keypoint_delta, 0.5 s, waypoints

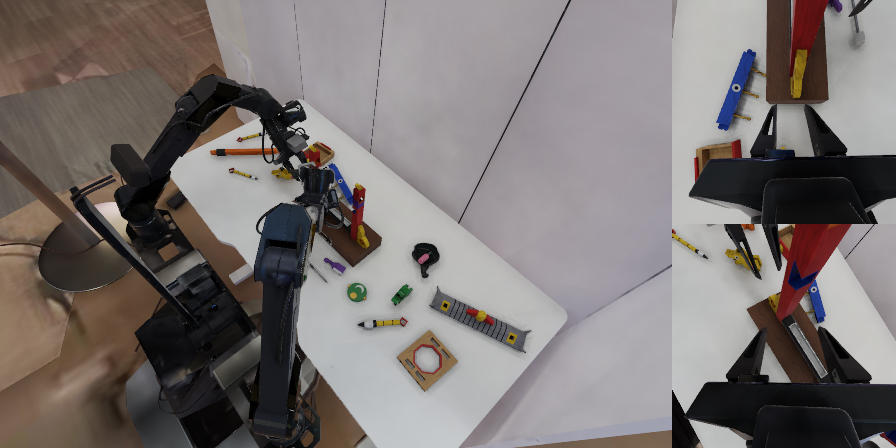R -48 770 624, 1 65 76, 97 -19 15, 69. L -103 811 746, 49 71 -51, -75 4 -66, 39. Camera 900, 0 82 57, 100 0 0

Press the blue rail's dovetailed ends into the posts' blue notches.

R500500500496501499505499501 L512484554490553578500521571
